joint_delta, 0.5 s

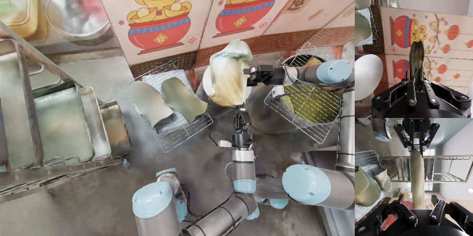R joints 73 -76 71 -16 -12 -69, 573 -42 706, 11 99 -7, 0 7 100, 85. L joints 10 -95 125 -217 -17 93, 446 -20 704, 99 -13 3, -2 7 100, 20. Camera 293 288 1302, 21 -8 -97, -11 -99 6

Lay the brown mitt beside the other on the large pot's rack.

R502497504493502504496 L500500500500500500480
